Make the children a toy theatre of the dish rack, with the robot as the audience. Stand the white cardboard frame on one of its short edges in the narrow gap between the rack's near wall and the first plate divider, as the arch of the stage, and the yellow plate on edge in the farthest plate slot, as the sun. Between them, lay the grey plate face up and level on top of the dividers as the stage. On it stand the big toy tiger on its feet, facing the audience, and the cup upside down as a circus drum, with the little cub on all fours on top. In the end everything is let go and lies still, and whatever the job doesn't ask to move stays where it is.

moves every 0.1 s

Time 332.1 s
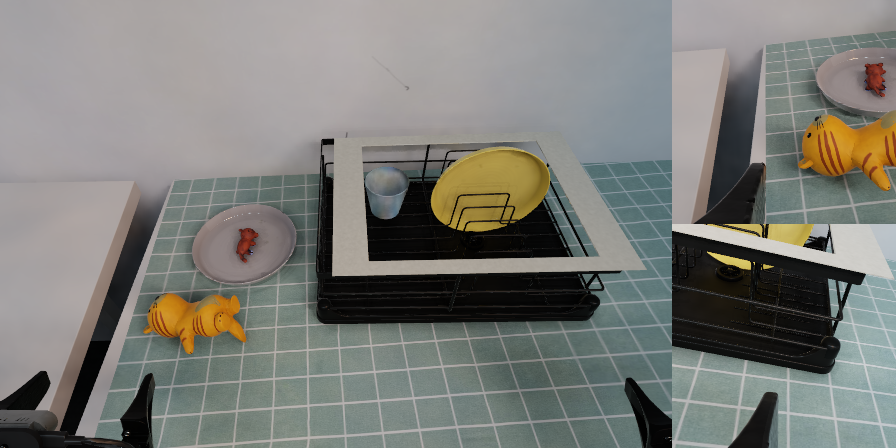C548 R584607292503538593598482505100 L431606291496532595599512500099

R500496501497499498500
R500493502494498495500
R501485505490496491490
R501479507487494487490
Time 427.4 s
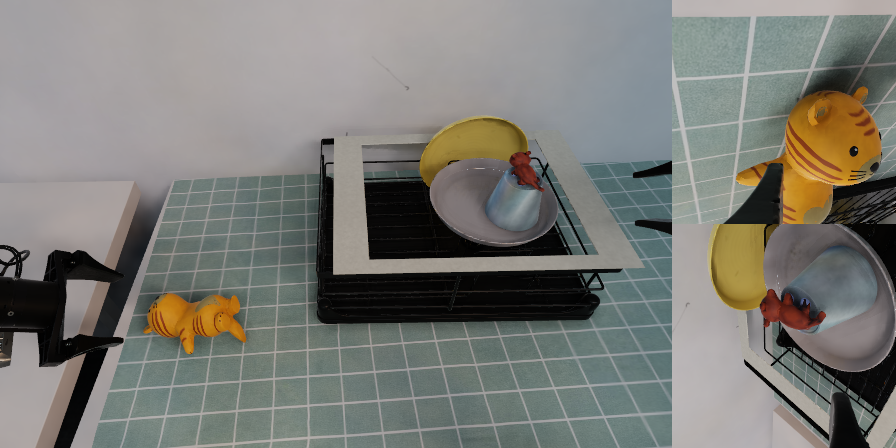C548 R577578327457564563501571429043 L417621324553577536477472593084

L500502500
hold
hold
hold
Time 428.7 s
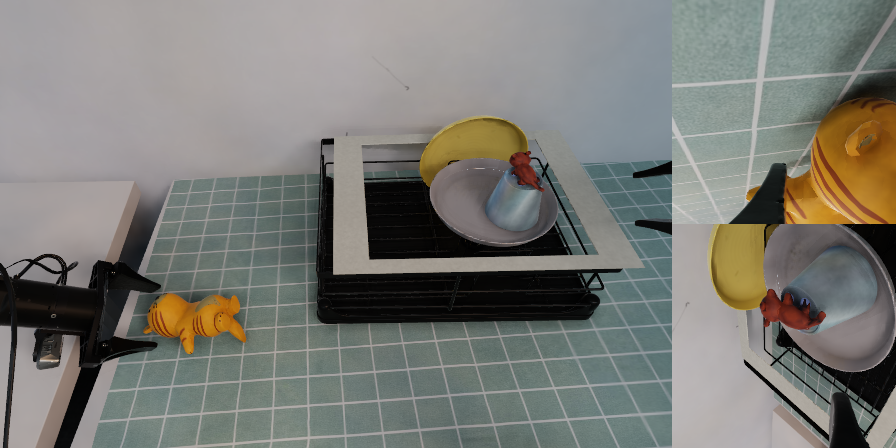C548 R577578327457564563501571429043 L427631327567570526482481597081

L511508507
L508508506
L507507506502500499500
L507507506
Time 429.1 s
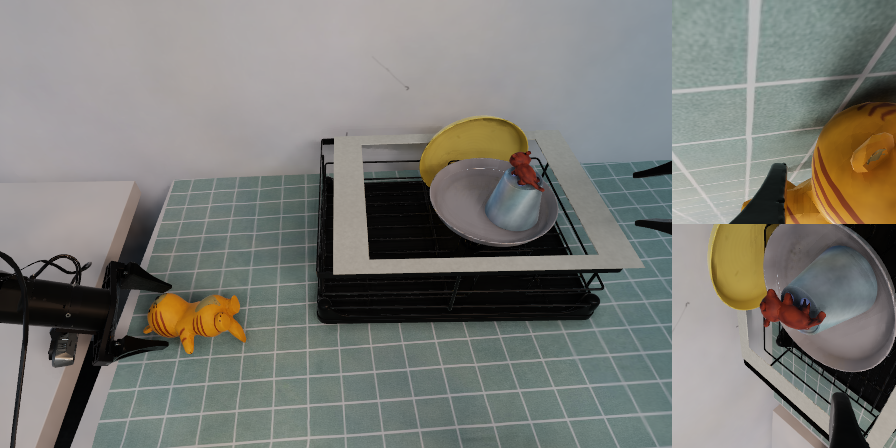C548 R577578327457564563501571429043 L429633328568569525483481597081

L507507505
L507507504
L506506503
L505505502
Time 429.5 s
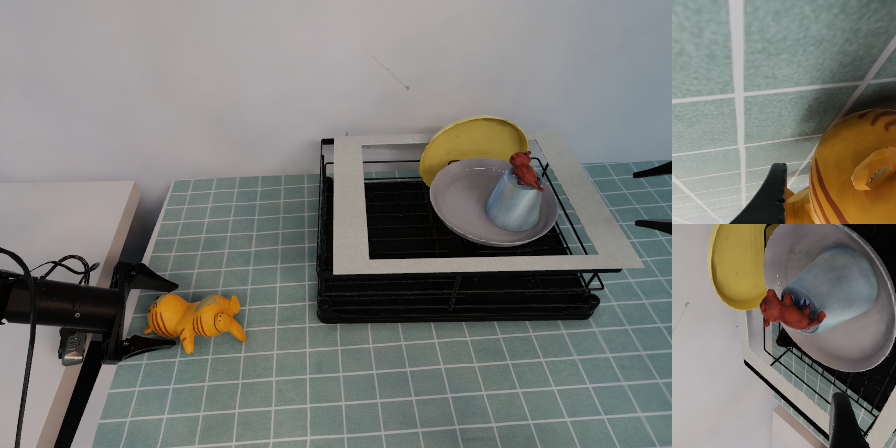C548 R577578327457564563501571429043 L431635329569568525483481597081

L503504501
L502503501500499500460
L502502500500499500460
L502502500500499500460
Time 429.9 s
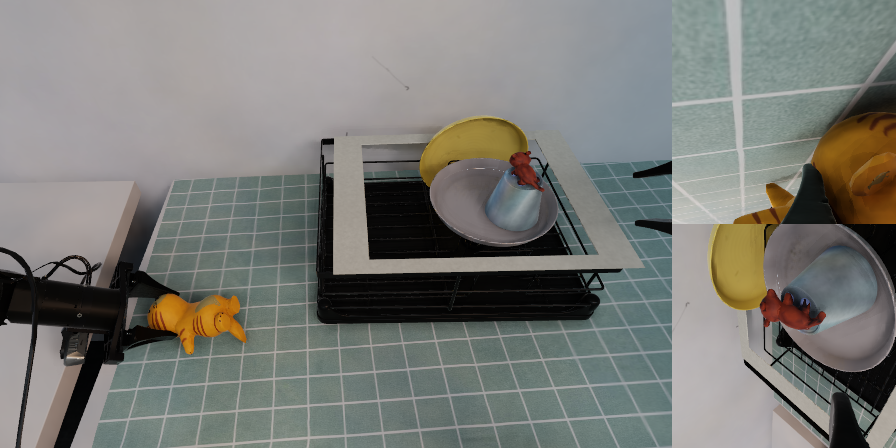C548 R577578327457564563501571429043 L431635329569568525483481597054

L502502500500499500460
L502502500500500500460
L502501500500500500460
hold
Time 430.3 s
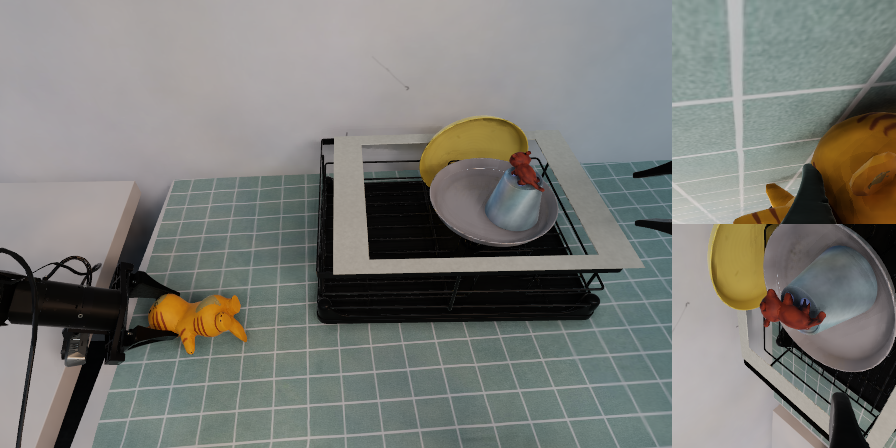C548 R577578327457564564501571429043 L431635329569568526483481597054

hold
hold
hold
L504493503504503502490
L508485506507506505490
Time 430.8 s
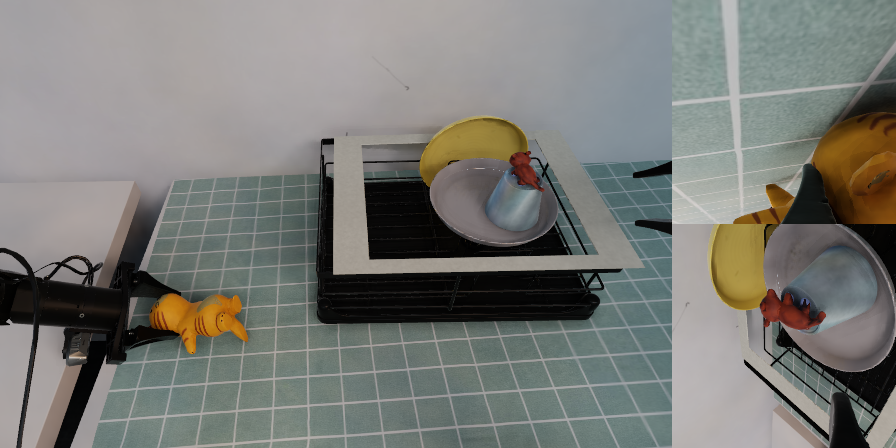C548 R577578327457564564501571429043 L432635330568568526484479597054

L513474509512510508490
L515465512516513509490
L514459514519514511490
L513457515520515512490
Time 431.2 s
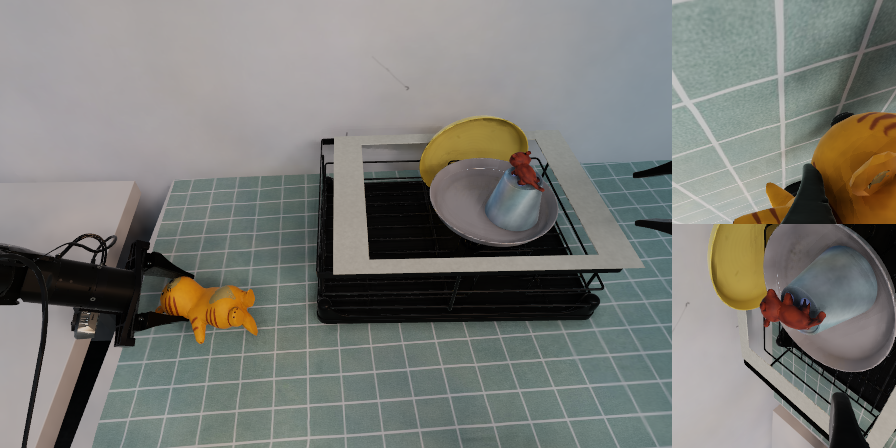C548 R577578327457564564501571429043 L439626332566570527499464593054

L512457516520515512490
L512457516520515512490
L511459516520515513490
L511460516520515513490
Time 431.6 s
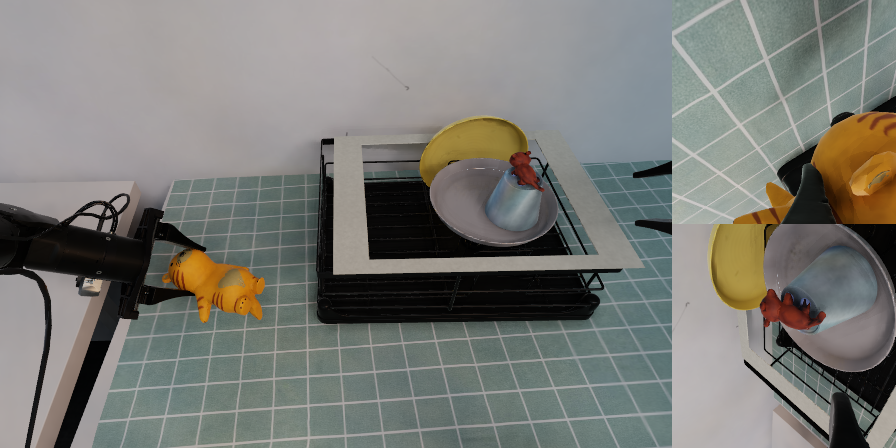C548 R577578327457564564501571429043 L445615337562572531520447583054

L510462516520514513490
L510463515520514514490
L510465515520514514490
L509465515520514514490
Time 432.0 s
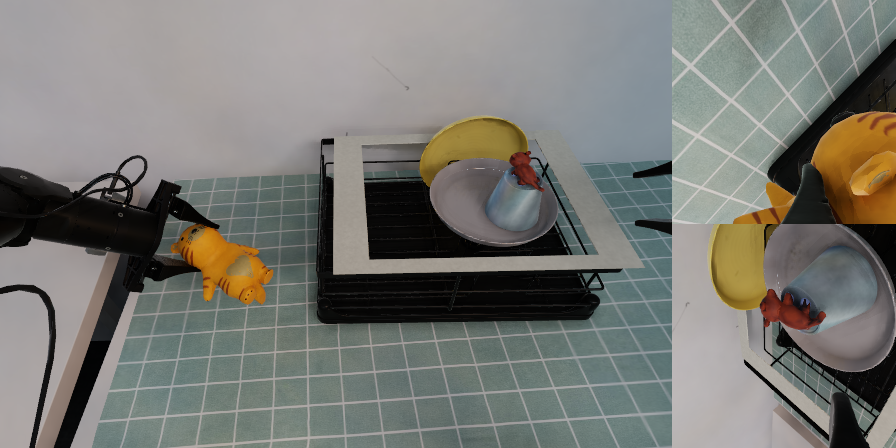C548 R577578327457564564501571429043 L450607340559573534540437567054

L509466515520514514490
L510465516520514514490
L512464516521514515490
L513463515521514515490
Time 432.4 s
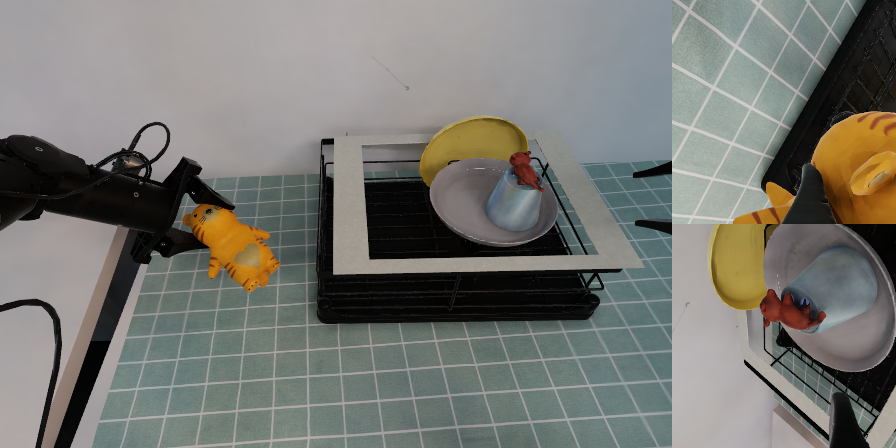C548 R577578327457564564501571429043 L456600344555574538558433546054

L515461515521514514490
L516460515521514514490
L518458515521513514490
L519457515521513514490
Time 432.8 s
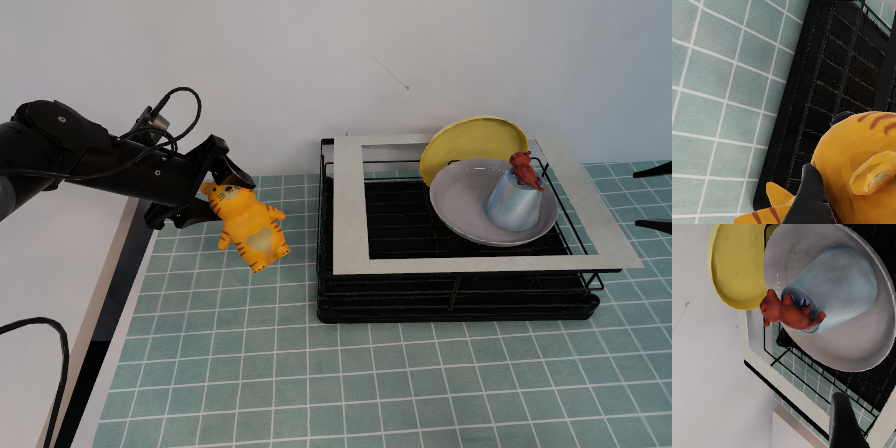C548 R577578327457564564501571429043 L463592348552574543573435522054

L521456515521513513490
L523455515521514513490
L527458515521513512490
L529463514520512511490
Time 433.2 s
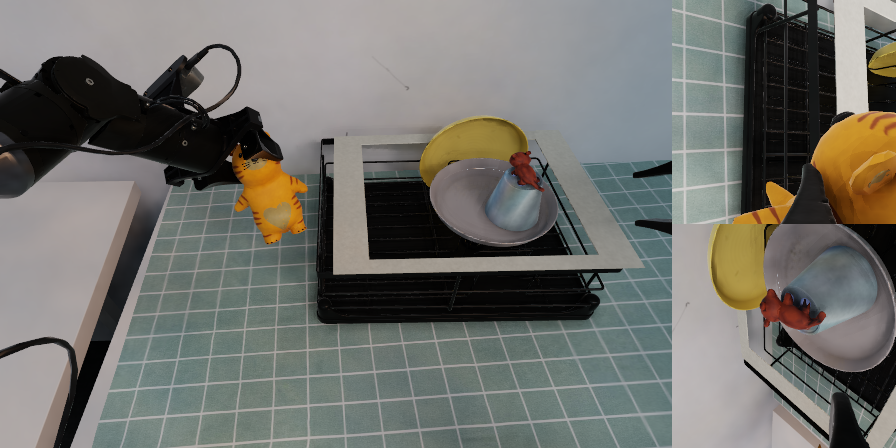C548 R577578327457564564501571429043 L473581351552570549582443495054

L521473512515509508490
L523479512514508507490
L528481513515508506490
L530481513515508506490
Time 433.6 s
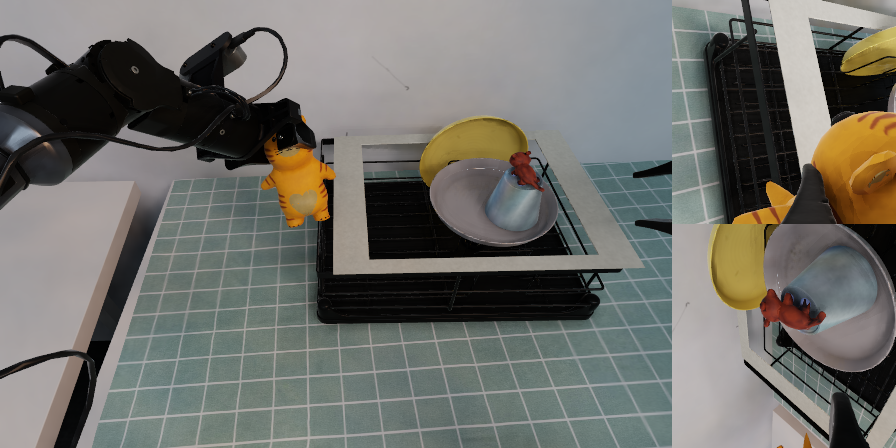C548 R577578327457564564501571429043 L484578353553568551584451478054

L532482513515508505490
L534483513516508504490
L536484513516508504490
L525485512513505502490
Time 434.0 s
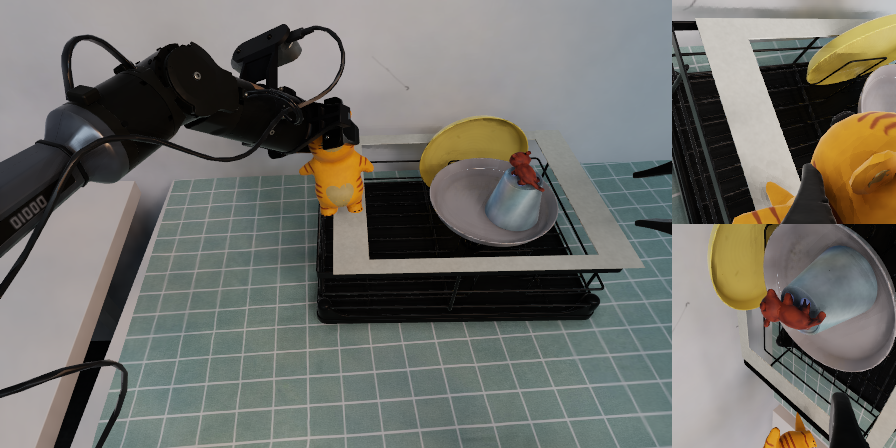C548 R577578327457564564501571429043 L497577355556564553583458463054

L525487512512504502490
L529488512513505501490
L536488512514506501490
L526488510512505501490
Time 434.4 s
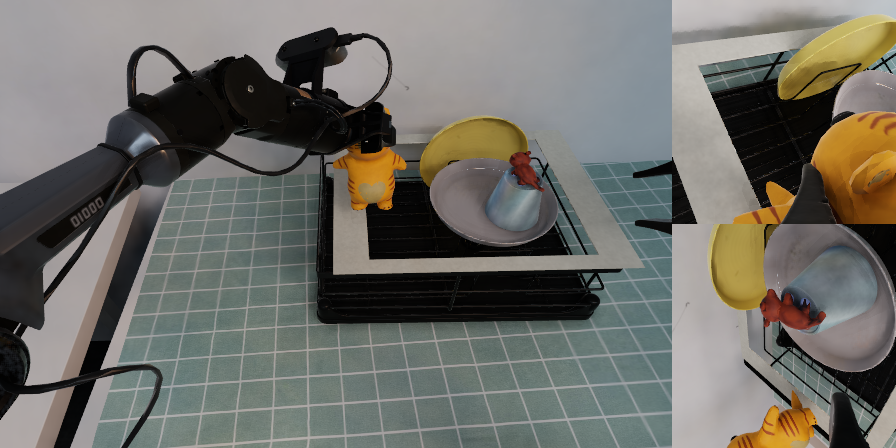C548 R577578327457564564501571429043 L509579356559560554580463453054

L526487511512504500490
L529487512512505500490
L536487512514506500490
L527488510511504500490
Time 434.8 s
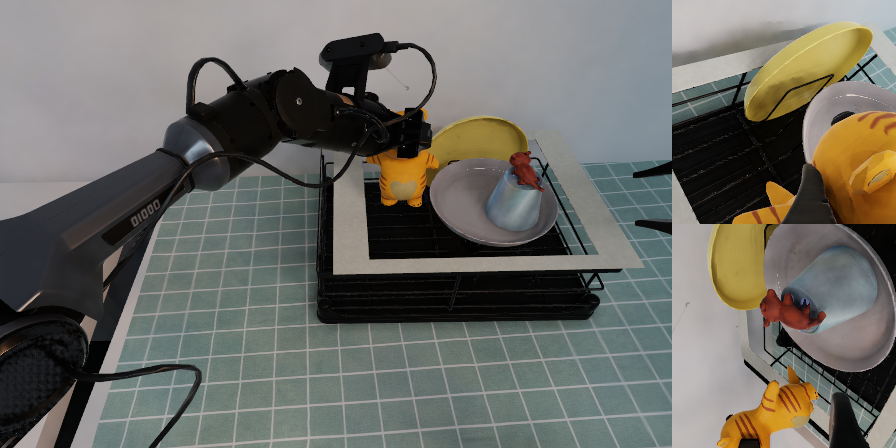C548 R577578327457564564501571429043 L520580358563556554576468444054

L526488510511504500490
L524487511511504500490
L525486511512504499490
L521486510511503499490
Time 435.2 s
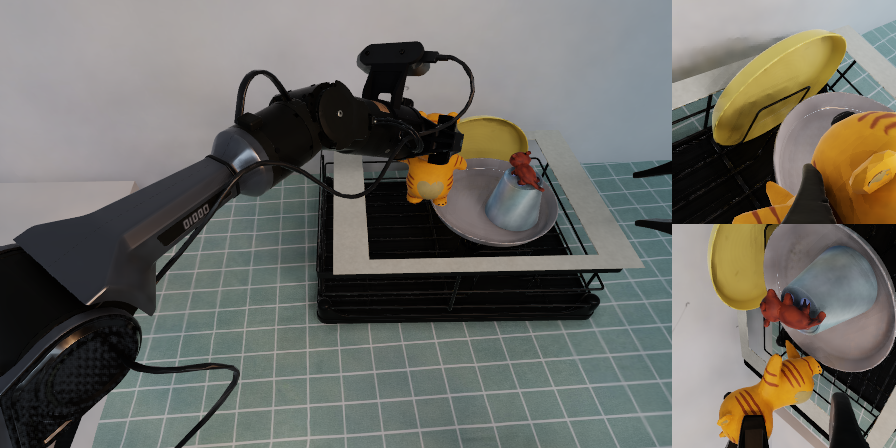C548 R577578327457564564501571429043 L529582359566553553573472438054

L516485509509502499490
L511484509508501499490
L508483509508501499490
L506483508508501499490
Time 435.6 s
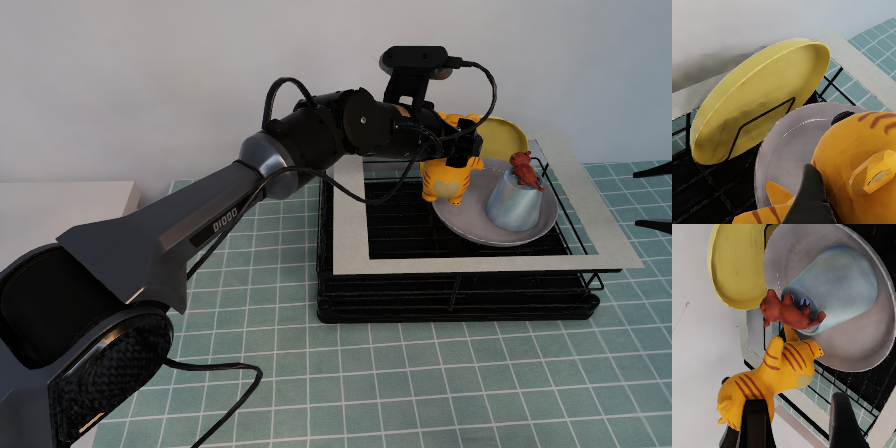C548 R577578327457564564501571429043 L536583359568551553570476433054

L505484508507500499490
L505483508507500498490
L505483508506500498490
L504483508507500498490
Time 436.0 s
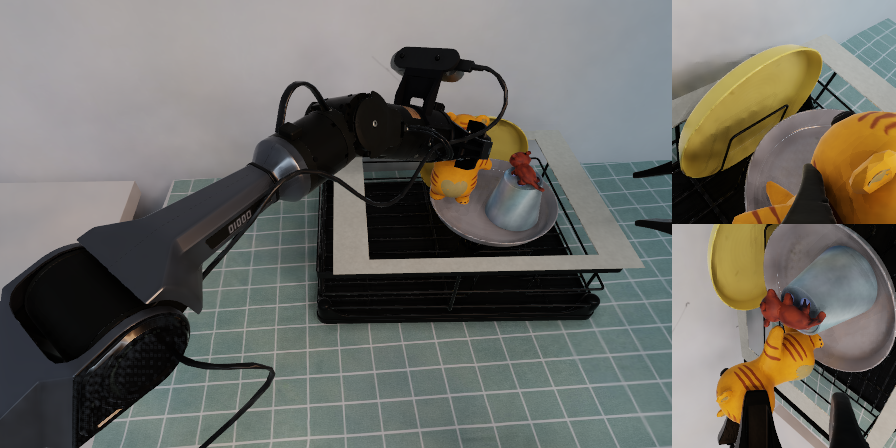C548 R577578327457564564501571429043 L539584360569550553569478431054

L502483507506500498490
L499483507505499498490
L497482507505499498490
L496481507504498498490
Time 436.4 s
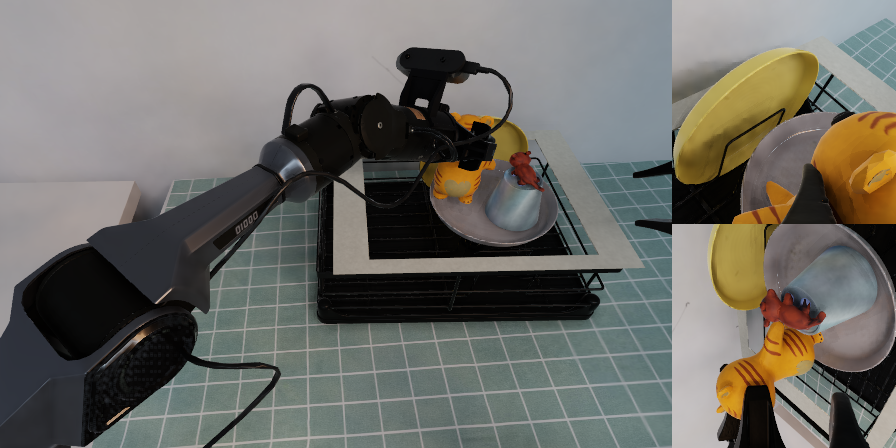C548 R577578327457564564501571429043 L540584360569549553568479430054

L496482506504498498490
L496482506504498498490
L496486505503499498490
L496489504502499498490
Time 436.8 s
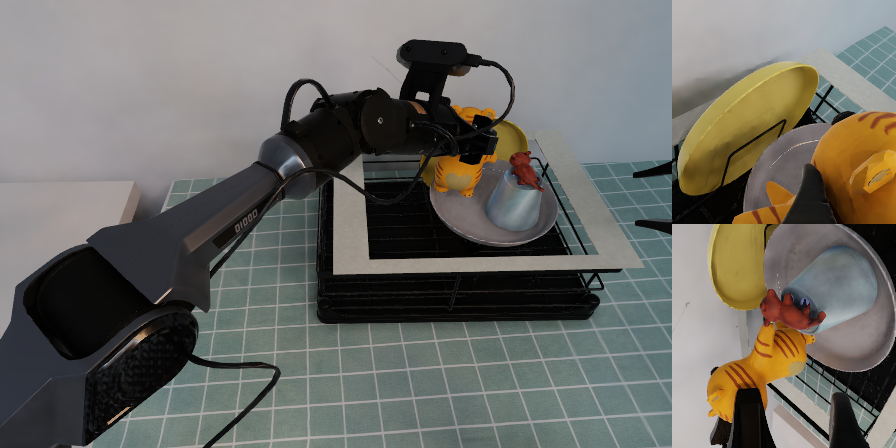C548 R577578327457564564501571429043 L540582361569547554568480430054

L496492503
L497494502
L498495501
L498495500
